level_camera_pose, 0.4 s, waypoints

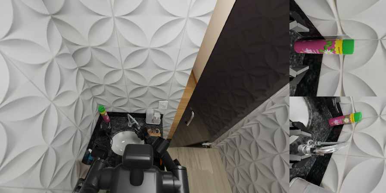R -69 1006 467, -53 39 75, 82 0 58, 41. L -396 1051 534, -28 13 95, 96 -1 28, 78. Camera 1187, 0 76 65, 100 1 0
R483752367447539575582500558041 L401763384472513595596499528078

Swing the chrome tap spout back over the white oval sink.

R468751358450543576584500555040 L401763384472513595596500528079
